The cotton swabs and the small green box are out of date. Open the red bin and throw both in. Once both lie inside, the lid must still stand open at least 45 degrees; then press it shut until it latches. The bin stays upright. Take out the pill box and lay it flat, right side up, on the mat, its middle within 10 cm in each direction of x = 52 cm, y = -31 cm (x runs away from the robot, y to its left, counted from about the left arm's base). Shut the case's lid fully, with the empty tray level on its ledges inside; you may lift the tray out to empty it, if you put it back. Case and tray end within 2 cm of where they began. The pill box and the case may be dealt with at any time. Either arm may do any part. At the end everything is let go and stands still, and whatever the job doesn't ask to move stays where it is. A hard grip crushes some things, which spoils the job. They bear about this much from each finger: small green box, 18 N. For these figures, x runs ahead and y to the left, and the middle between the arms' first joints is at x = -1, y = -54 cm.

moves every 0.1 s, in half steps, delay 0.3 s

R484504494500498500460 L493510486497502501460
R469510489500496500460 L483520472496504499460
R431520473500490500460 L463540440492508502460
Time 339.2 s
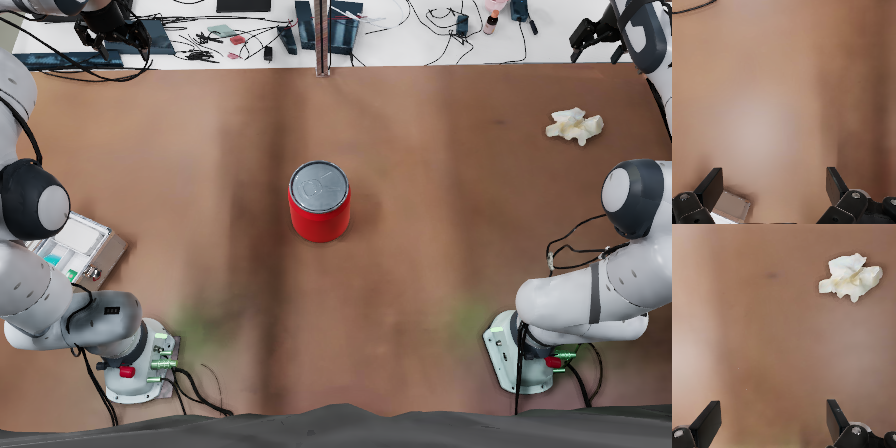C566 R651693441502600497600498497087e634645328 L374699444498600505600502502087e369646322

R406526461502486501460 L450554416490510501460
R386534455502482501460 L444568400487512501460
R386536455502482501460 L444570400487514501465
R386538455502482501460 L442570399484514502475
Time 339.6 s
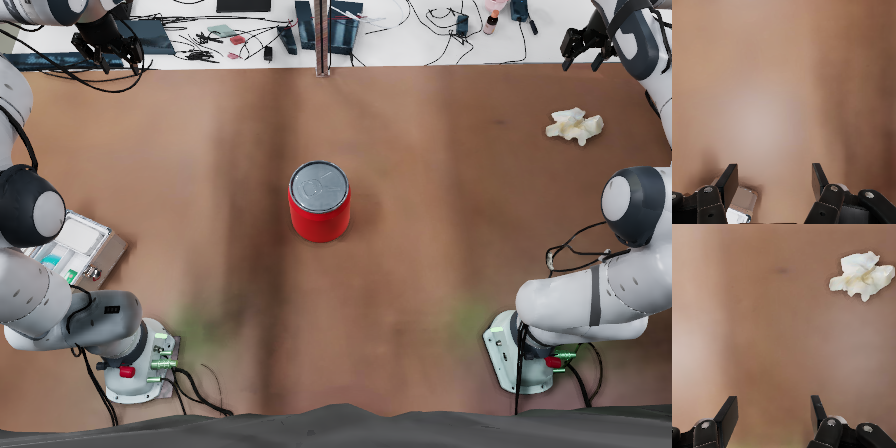C566 R641696438502600497600498502058e632644324 L369705436498600500600502498061e369645317

R386536455502482501467 L441570401486512503484
R384534454502484501477 L438568401486512503494
R385536457502484501487 L440568400486514503500
R385536457502482501500 L441568398486514503500
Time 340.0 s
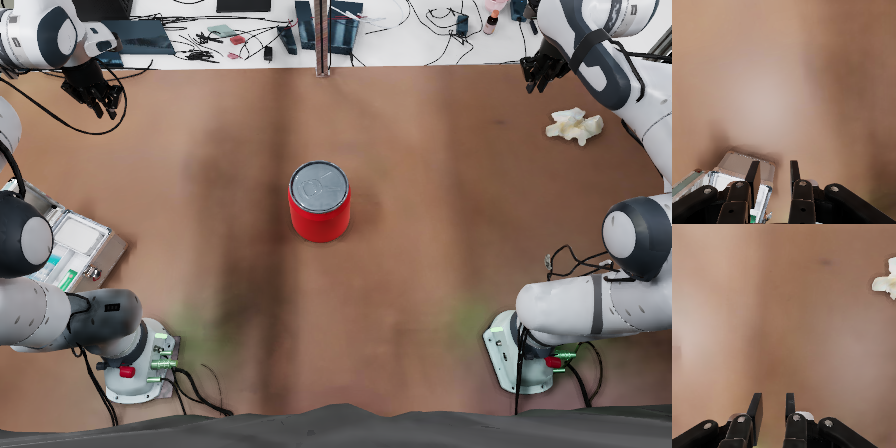C566 R617703429502600498599499517017e628642313 L357720415496599489599503488025e370642303

R386536455502482501500 L441570401486514503500
R386534455502482501500 L441570401486514503500
R385536457502482501500 L438568401486514503500
R385534457502482501500 L438568401486514503500
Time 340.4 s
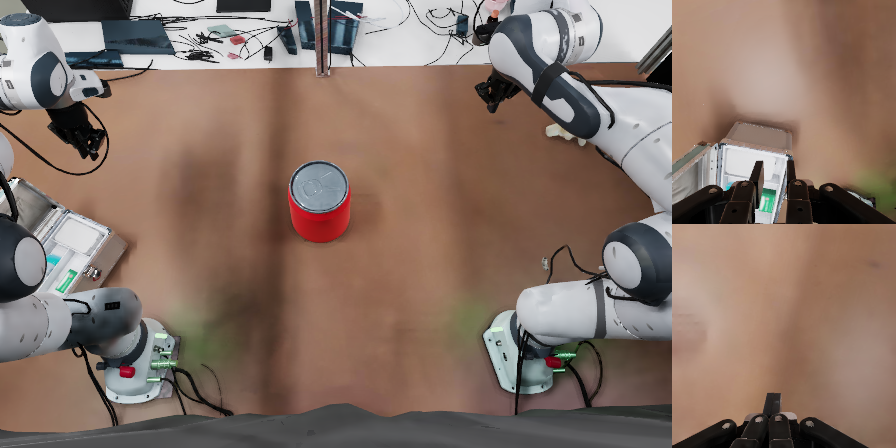C566 R592710419501600498595499530000e626641307 L345734394493597478598502478022e370641293

R385534457502482501500 L440568400486514503500
R384536458501482503500 L442566406487512501500
R384536458501484503500 L443562409489512502500
R384536458502484501500 L458544436492510502500
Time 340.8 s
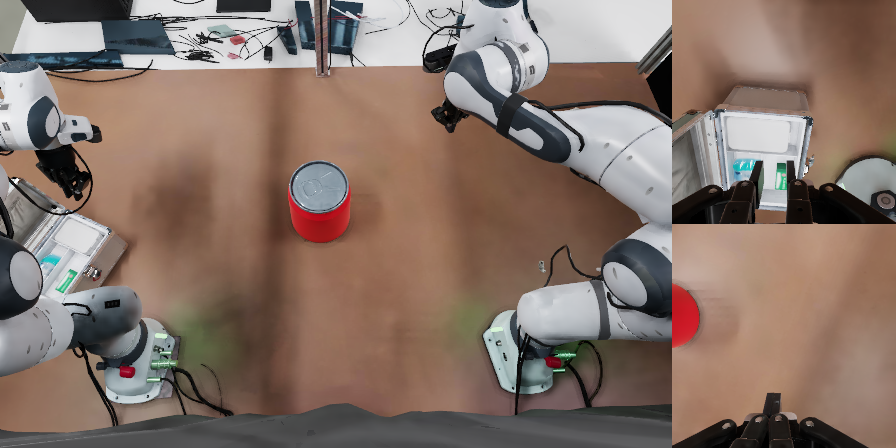C566 R568717410501600499590499543000e623641305 L332748373489594468595501468022e371641286

R384534458500482500500 L474530459496506502500
R382534460500482500500 L490508486
R385532464500482500500 L494502494
R386532462502482501500
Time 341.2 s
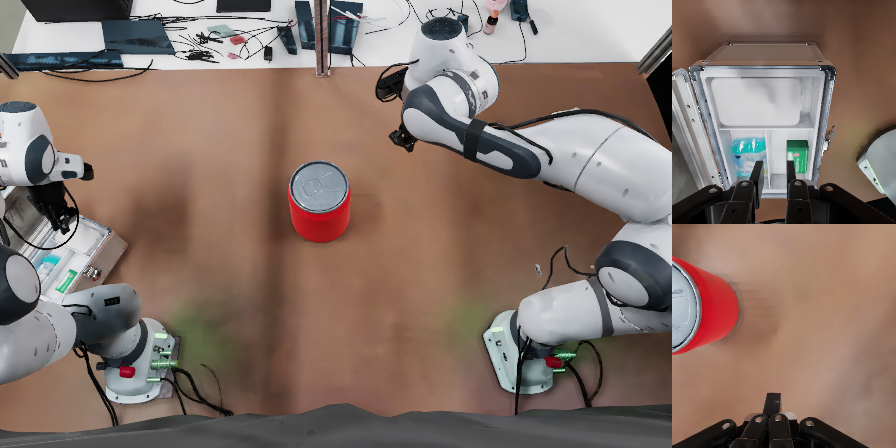C566 R543725400500600500583500555000e620642310 L323760357485591461592499462022e371642282

R384532458502482501500
R388532462502484501500
R394530468501486498500
R425520479501490498500
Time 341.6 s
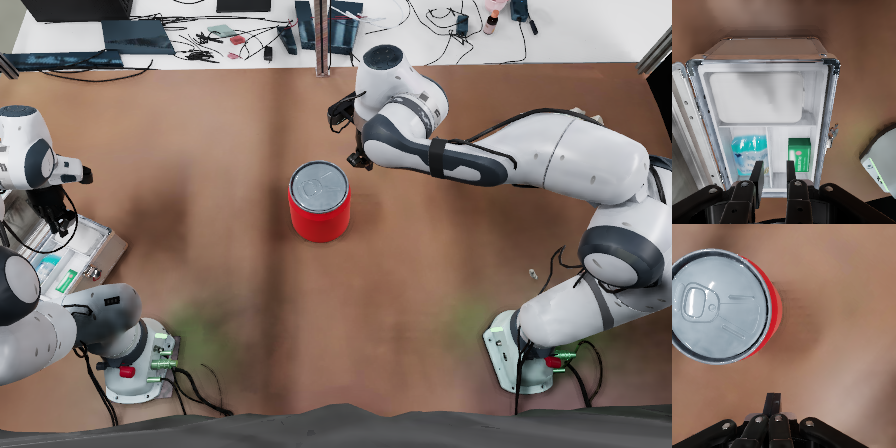C566 R518732391499600500575501566000e613645319 L322760355485591461592499461022e371642282

R451512487500494500500
R485500497
R496498499
hold
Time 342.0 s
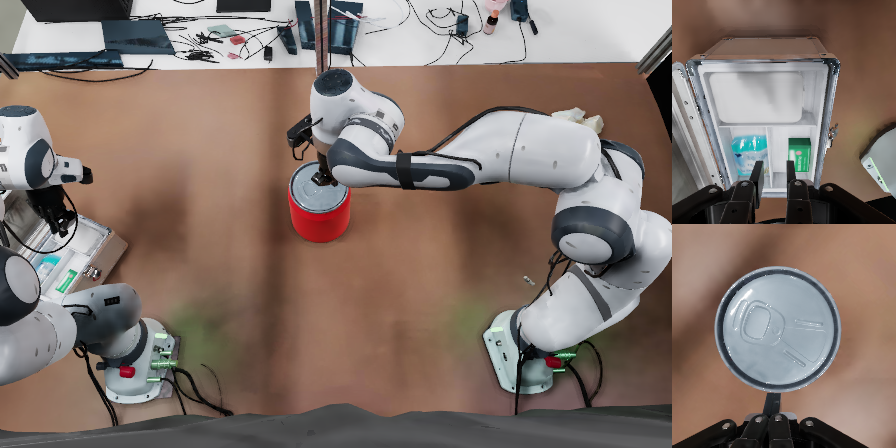C566 R499738384499600500568501573000e605650329 L322760355485591461592499461022e371642282

hold
R503514517 L493512496
R504526529 L487526491
R507558562 L476554482
R509576583 L468572476
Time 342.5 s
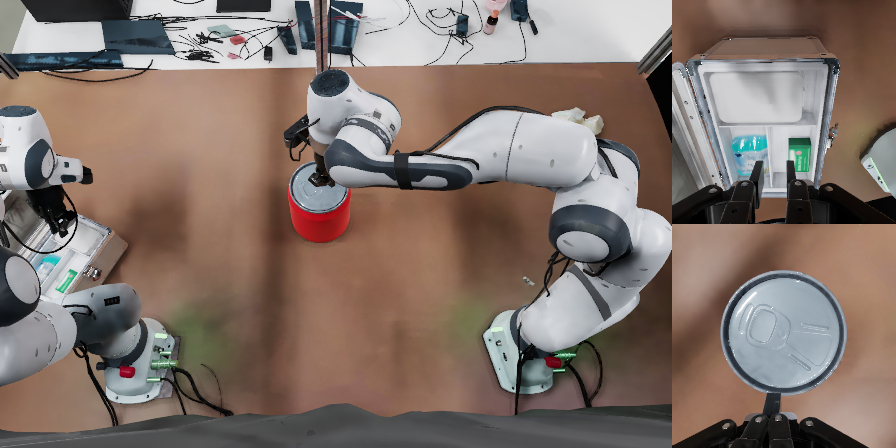C566 R498738384499600500568501574000e604651331 L322761355485591461592499461022e371642282

R507576569 L469574477498502499500
R502562540 L475564483
R497538508 L487548491
R499530502 L493544493
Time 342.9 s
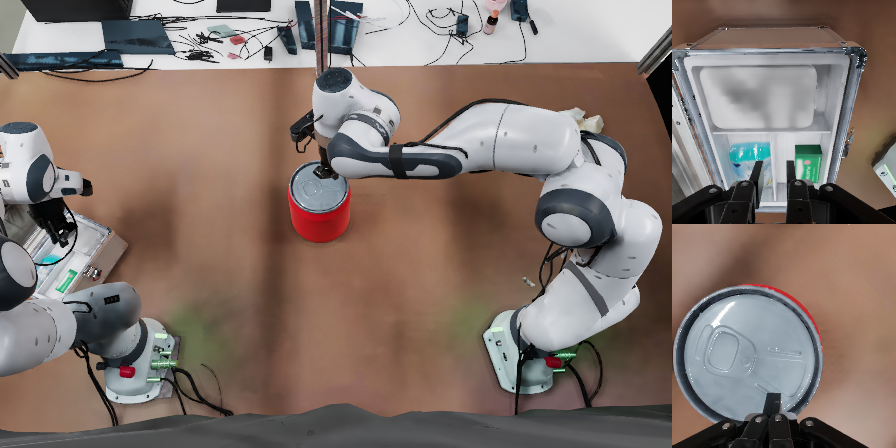C566 R500751397499600500568501573000e602655337 L317772351485591461592499461022e369641286

R499526502 L497534498
R499522502 L497528501
R499514502 L497514501
R499514502 L497506501
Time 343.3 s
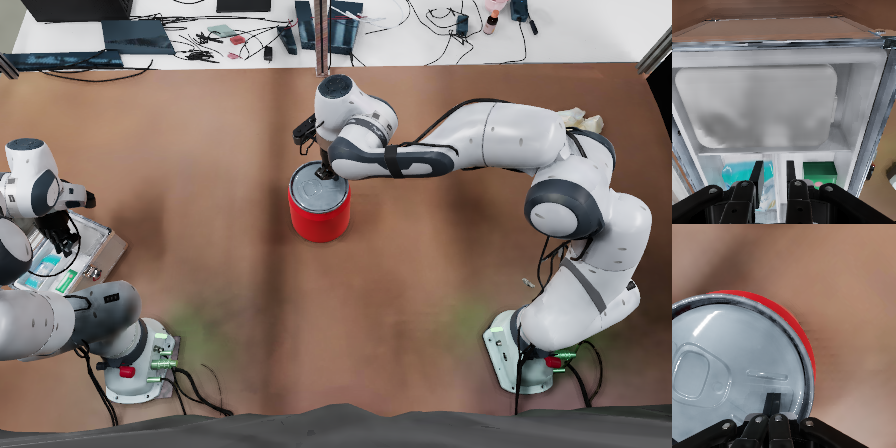C566 R501759400499600500568501574000e601658341 L315782349485591461592498460022e366641293

R503496502
R505480503
R524444514
R542418521
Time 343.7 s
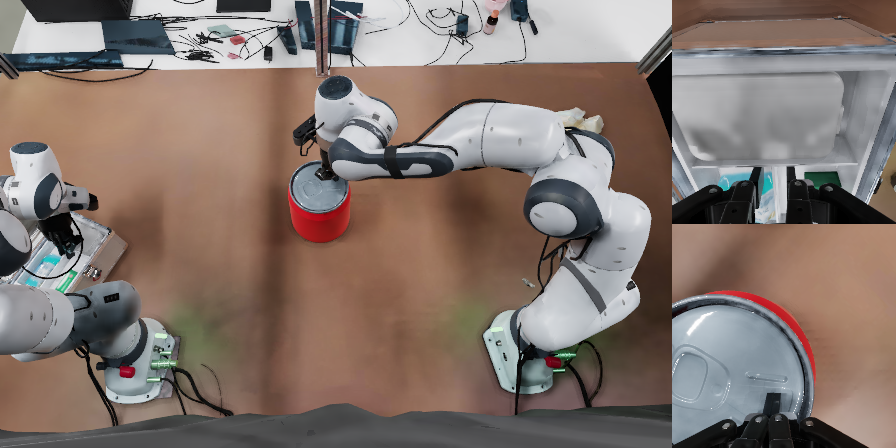C566 R501759400499600500568501574000e601657341 L315784349485591461592498460022e365641296

R567414533
R579428536
R564454530
R539470517
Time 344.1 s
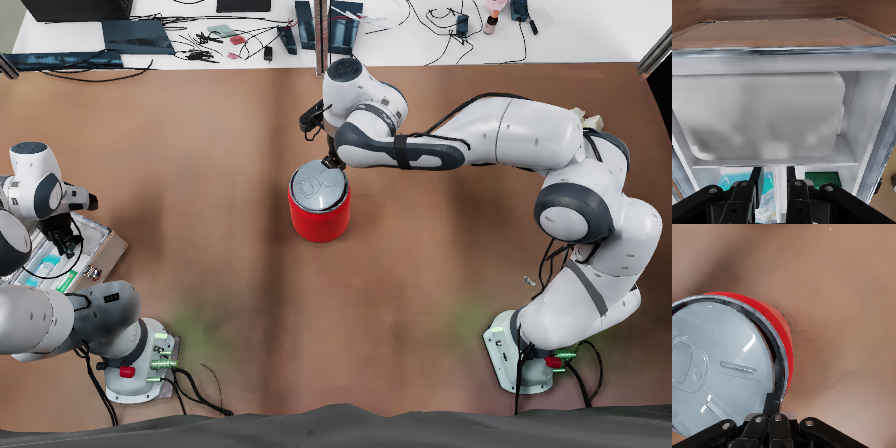C566 R507747404499600501568500573000e604654338 L315784349485591461592498460022e365641296

R510492499
R504498498
hold
hold
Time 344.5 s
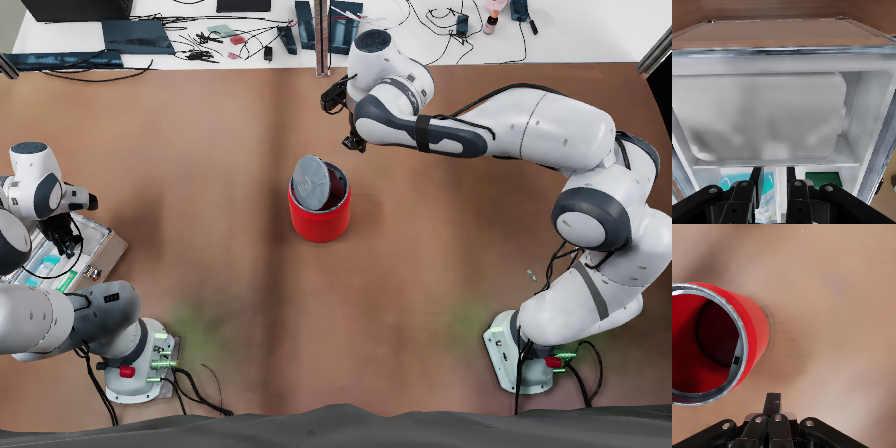C566 R518738409499600500568500573000e609650334 L314784349485591461592498460022e365641296

hold
hold
hold
hold
R488490497501492503540 L500498500500500500478
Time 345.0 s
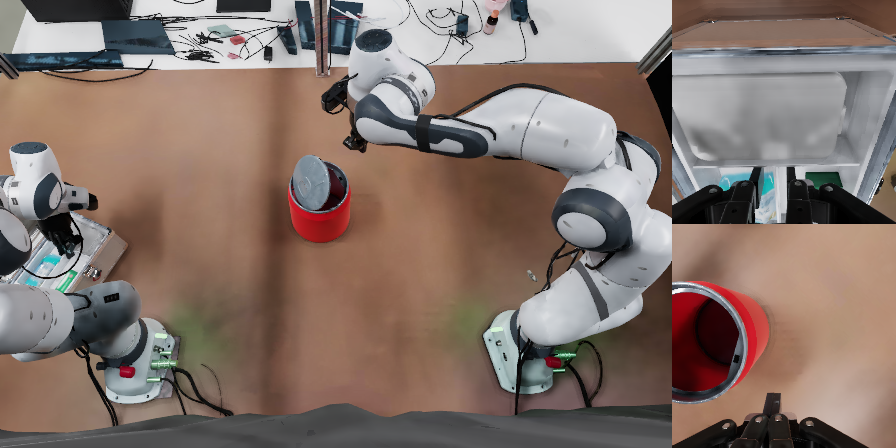C566 R518738409499600500568501574000e610650334 L314784349485591461592498460022e365641296

R478480493501484506540 L500498500500500500478
R453456483502470511540 L500498500500500500481
R436440477502456516540 L501498498500500500490
R423432471501450520540 L501480498
R425434472499448519540 L501462498
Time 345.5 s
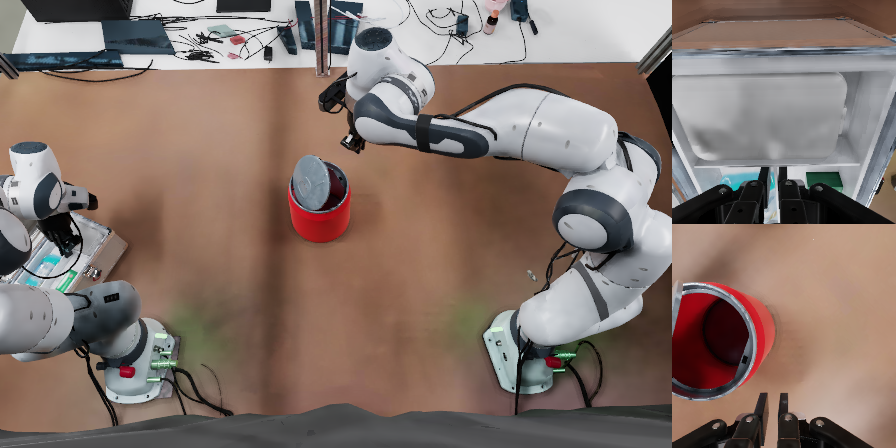C566 R515735408496600501560502580017e609650333 L314784349485591461592498460006e365641296

R422448472499448519536 L503434499
R420456473498448521526 L506420499
R421474471498446521517 L540420493500498500497
R421482474501446520507 L575426488500496500497
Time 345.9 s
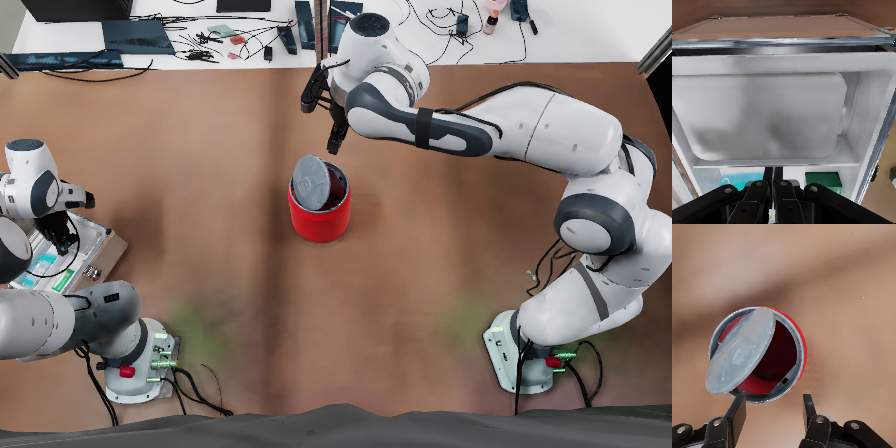C566 R499721402482598498526507596056e608650333 L314779349484591461592499460003e367641291

R420500473501448520500 L605444522500486500497
R420508473501448520500 L607452559500476500497
R424514473499450519500 L604458589498472499497
R428514478499452519500 L603458590497472498497
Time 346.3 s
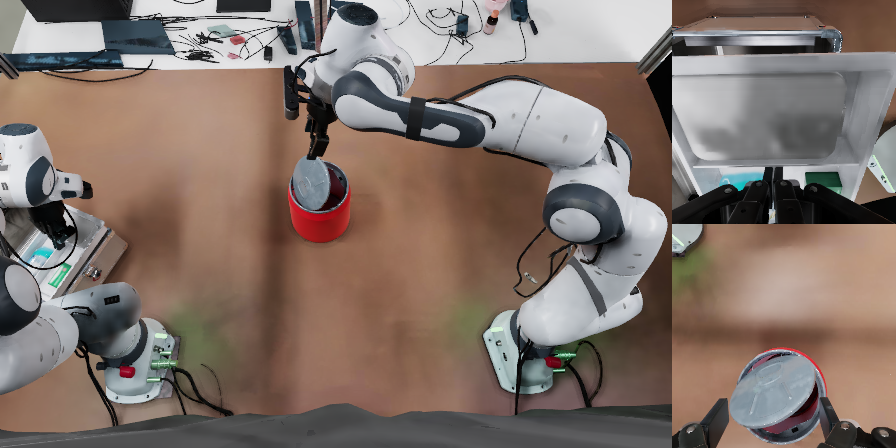C566 R482716396470595489485507599077e604655339 L324764348485591461593499463003e372642279

R450510486501466513500 L603456583499472497497
R467506492500478507500 L604458582498472499497
R488498497502490501500 L612460577498472499497
R496498499 L615460572498472499497
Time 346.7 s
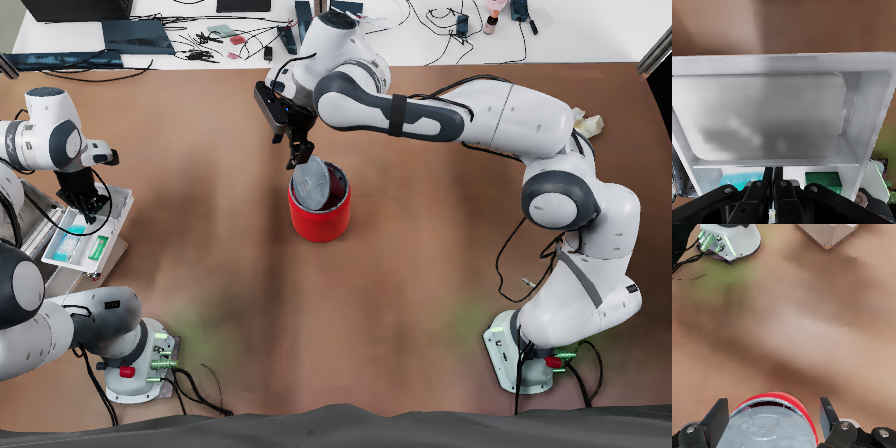C566 R467719390463590477451502587077e598662347 L345755364493591459598499482003e372641286

L619460560498470499497
L623460553498470499497
L629464545498472499497
L630466539500472500497
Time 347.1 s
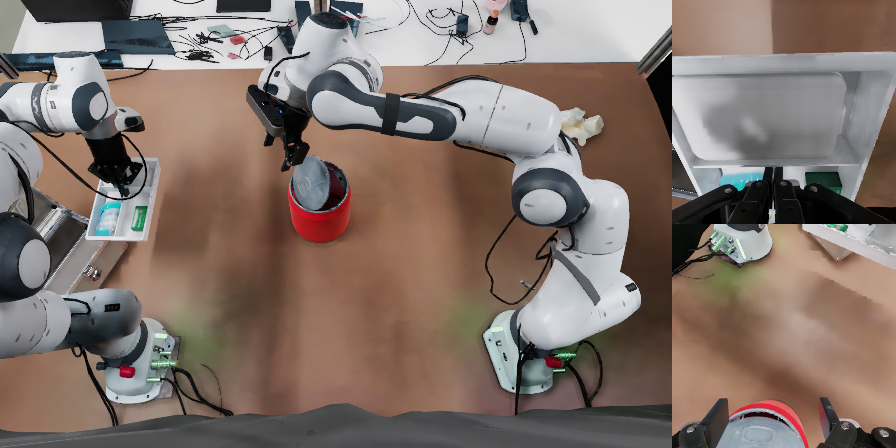C566 R464719389463589475445501584077e595665349 L368748380502591458600499504003e372641297

L634468527500470500497
L636470519499470497497
L637472514499472497497
L637472514500472500497
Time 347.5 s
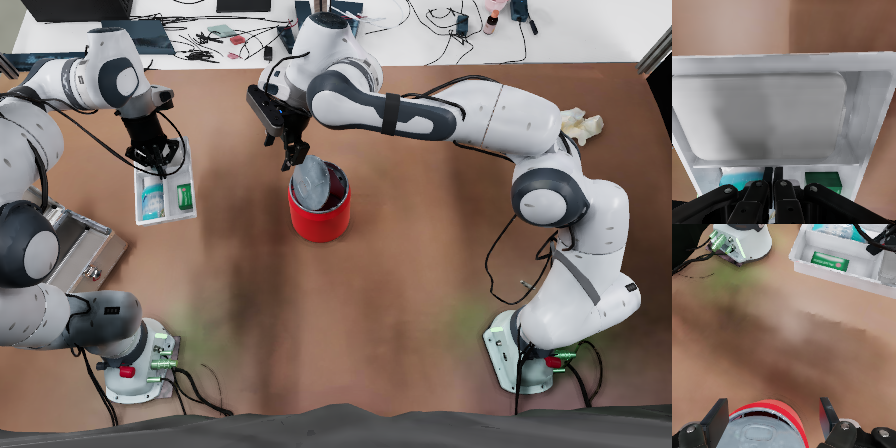C566 R464719389463590475445501584077e595665349 L394741389511591460597500525003e373642304

L634474512500472500497
L628474511499474497497
L590482509499482497497
L560488507500488500497
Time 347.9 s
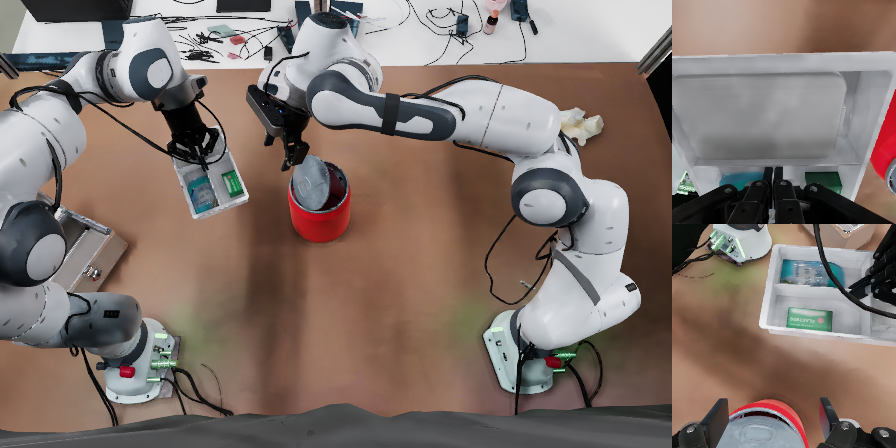C566 R464719389463590475445501584077e595666349 L422735392519591463589500545003e375643307

L524494504500494500497
L509496501
hold
L504498498
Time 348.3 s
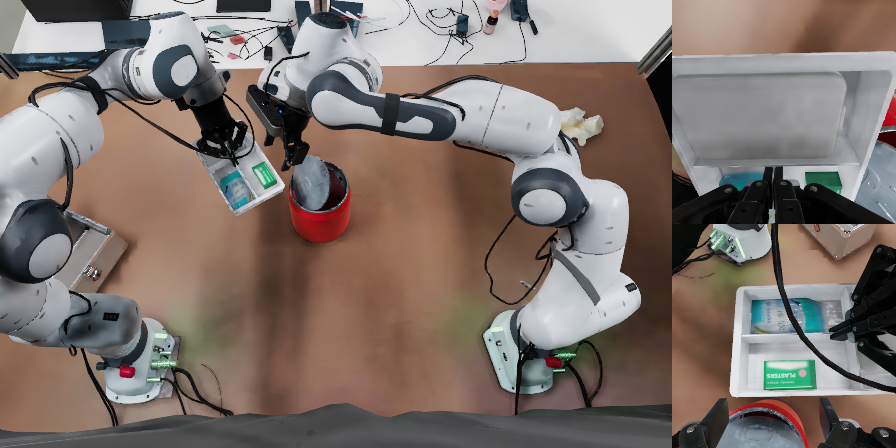C566 R464719389463590475445501584077e595666349 L438732394524591466583499556003e377643310

L504498498
hold
hold
hold
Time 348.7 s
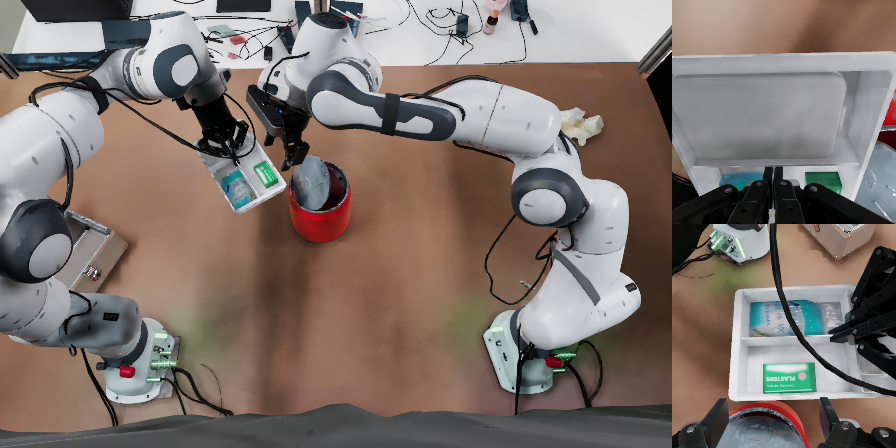C566 R464719389463590475445501584077e595666349 L439732394524591466583499556003e377643311

R482510495
R465520491501498503500
R447542489
R446554491
R467554495
R490546501
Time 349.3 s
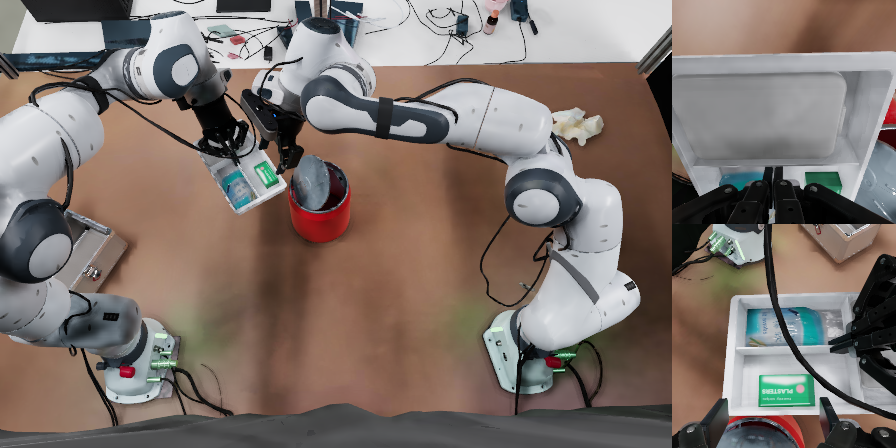C566 R460722387463589475444500583077e592668350 L439732394524591466583499556003e377643311

R506534506
R505530503
R499516497
hold
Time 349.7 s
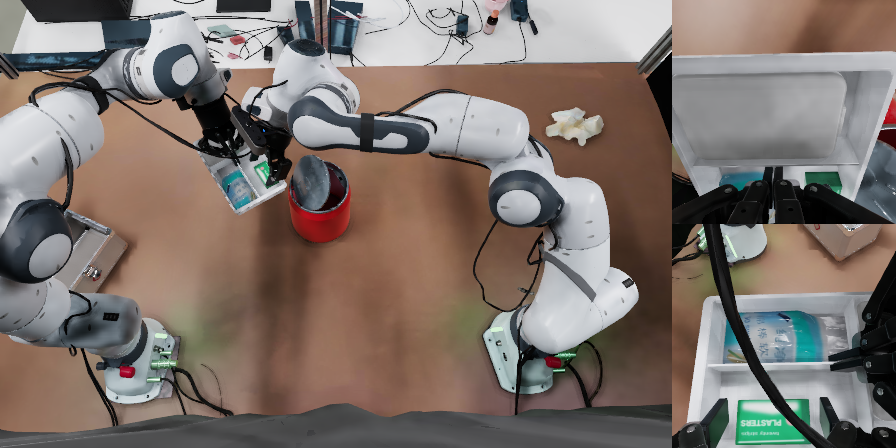C566 R454733387463589475445500583077e588673351 L439732394524591466583499556003e377643311

hold
hold
hold
hold
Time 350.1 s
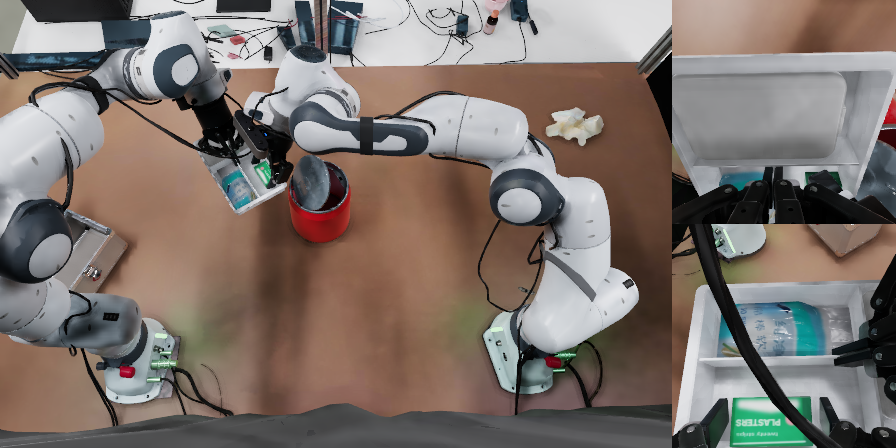C566 R454736387463589475445500583077e589673352 L439732394524591466583499556003e377643311

hold
hold
R500500500499498502484
R500498500499498502484
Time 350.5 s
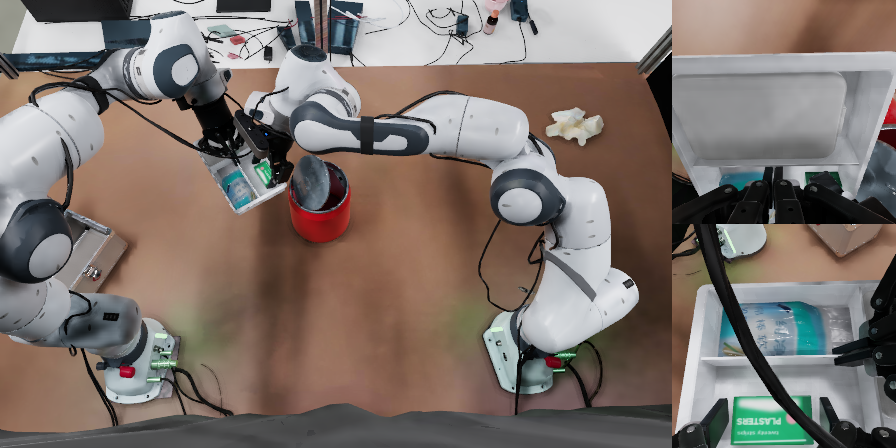C566 R454736387463589475444500583077e589673352 L439732394524591466583499556003e377643311

R500498500500500500486
hold
R497484498
R497468501
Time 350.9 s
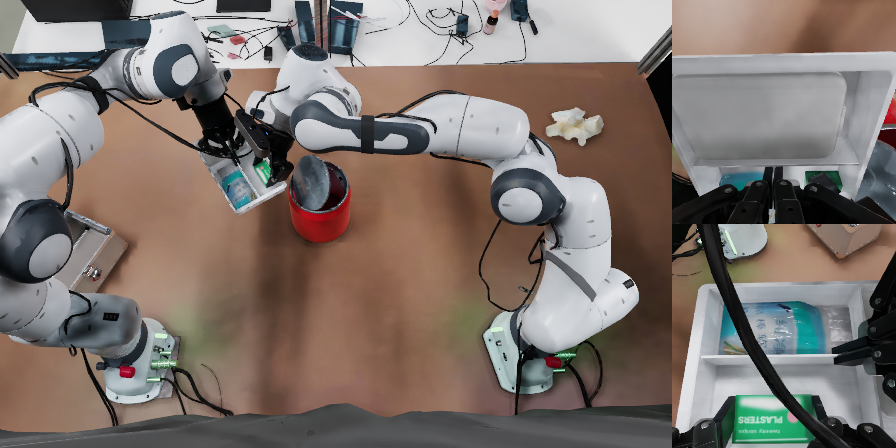C566 R455736387462589475444500583063e589673352 L439732394524591466583499556003e377643311

R503432502
R509412504
R521430512
R527464518
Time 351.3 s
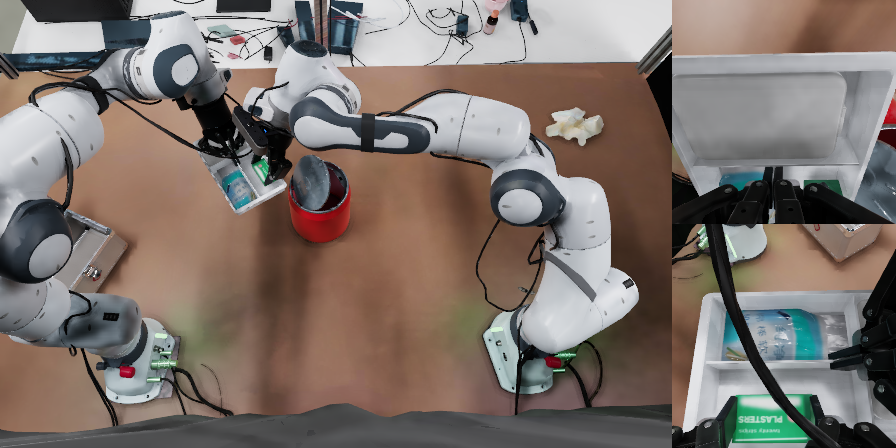C566 R454731387462589475444499583061e589672351 L439731394524591466583499556003e377643311

R516498513
R504500501
R497498493
hold
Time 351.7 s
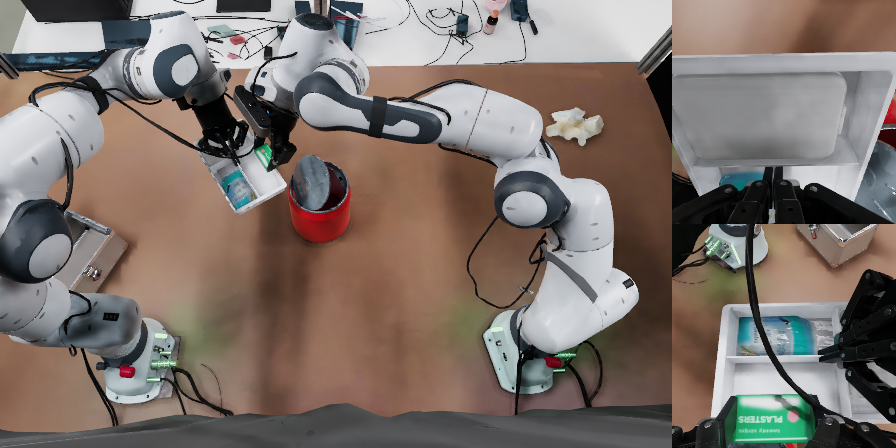C566 R458719389462589475444500583061e589671350 L439731394524591466583499556003e377643311

hold
hold
hold
hold
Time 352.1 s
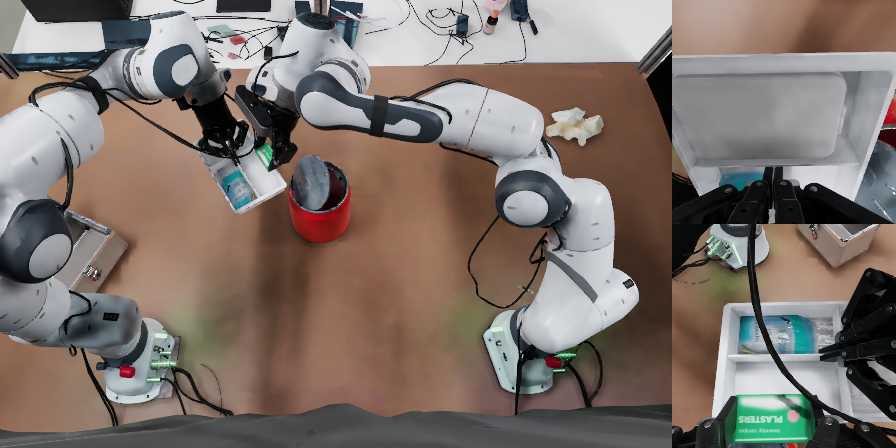C566 R458719389462589475444500583061e590670350 L439731394524591466583499556003e377643311

R515498503
R531498508499502502500 L501500498
R573494520498504503500
R601492529498506503500
R620510532498506503500 L511498483502502494497
R616528527498506503500 L521498468506502487497
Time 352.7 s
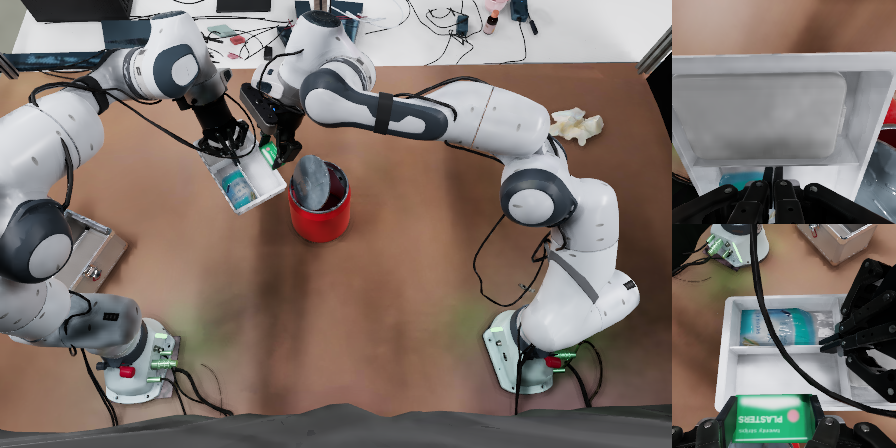C566 R462719391462589475445500583061e594667349 L439731394524591466583499556003e377643310

R606560525498506503500 L545498429516504472497
R600574526498506503500 L562498400523508462497
R589586521498506503500 L573500376526508457497
R585592521499504504500 L575500380527508456497
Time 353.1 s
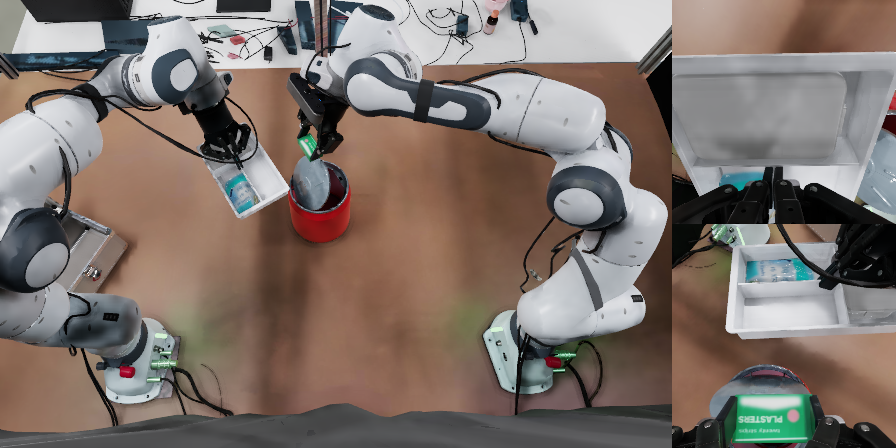C566 R486722398459588475448501586061e610656344 L443731389530590468584491554003e377643303

R547588505499504504500 L573498387526508455497
R514582493 L568498391523508458497
R467564473 L550498421517506471497
R445548468 L533500450511502481497
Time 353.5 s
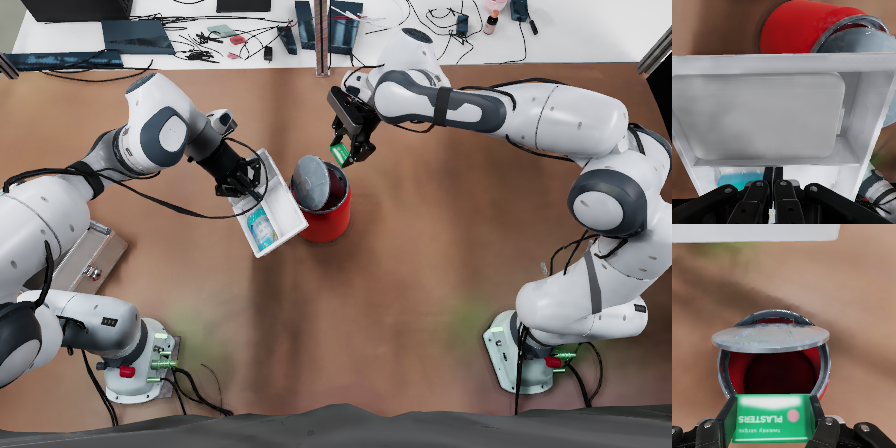C566 R504739403456586475451501587061e617651340 L458729365555581480579457543003e374644274

R446532473 L514500486504502491497
R462522484 L506500499
R488510499
R499504502
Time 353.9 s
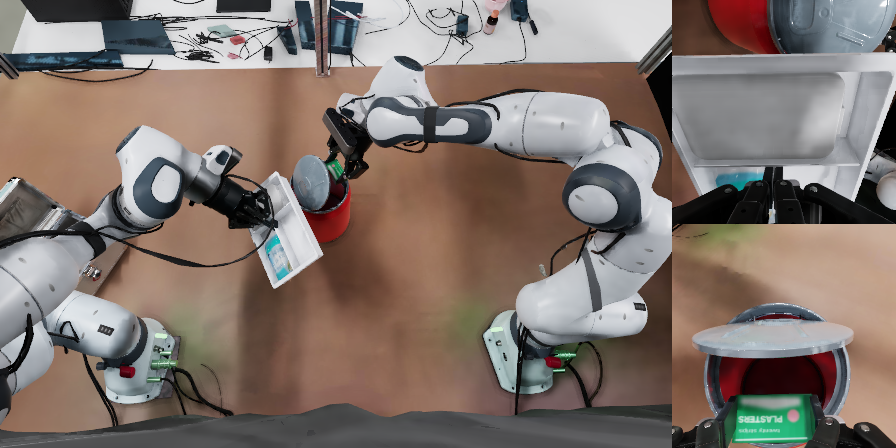C566 R497752397455586475452501588061e616653343 L467729350569571486570438535003e367649258

hold
hold
hold
hold
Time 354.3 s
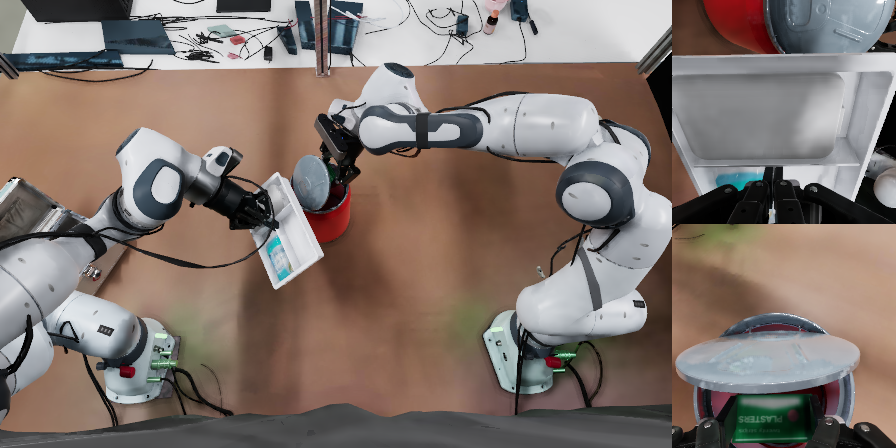C566 R494754396455586475452501588061e614655345 L467729350570570486570437535003e367649258

R502502501501502498515
R502500501501502498515
R514492507500500500512
R527486513
R556468528
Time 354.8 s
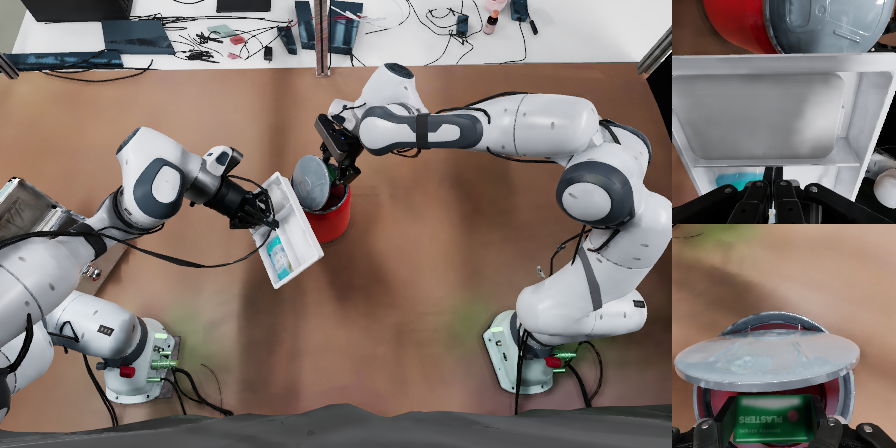C566 R494754396455586475453501588068e615655345 L467729350570570486570438534003e367649258

R573452532497502501500
R555446511487514498500
R526450483478524497500
R489458455470532494500
